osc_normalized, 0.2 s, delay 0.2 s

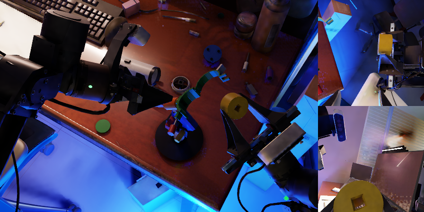R 291 -114 349, 63 63 46, 61 -76 21, 42. L 294 15 383, 10 -87 -49, -64 -43 64, 39. Camera 2 -4 879, 48 4 -88, 2 -100 -3

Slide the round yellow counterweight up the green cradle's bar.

[0.013, 0.071, -0.030, -0.010, 0.020, 0.022, 1.00, 0.000, 0.000, 0.000, 0.000, 0.000, 0.000, 0.08]
